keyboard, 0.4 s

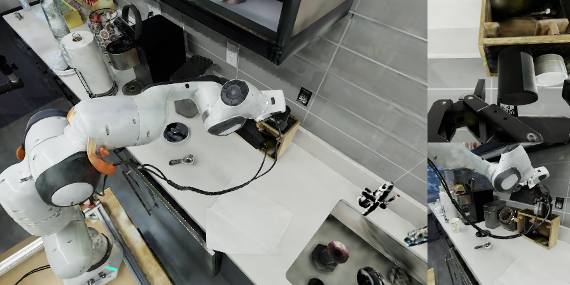R 213 669 590, 48 76 43, -67 0 74, 88. Camera 956, 0 81 58, 100 0 0

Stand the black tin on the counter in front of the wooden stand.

> d33 f12 w32
